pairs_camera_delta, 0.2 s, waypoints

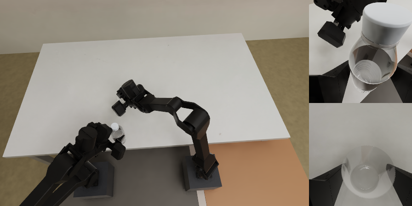R -159 -22 938, -55 -10 83, 68 -63 37, 64. L -161 128 765, 49 -29 82, 81 50 -31, 53. Camera 856, -1 -51 -86

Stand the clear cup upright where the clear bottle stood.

R: position x=+0 y=-10 z=-18 rotation rx=+0.1 ry=-0.1 rz=+0.0 grip=-8 | L: position x=+0 y=+2 z=+1 rotation rx=+0.0 ry=-0.2 rz=+0.0 grip=-7
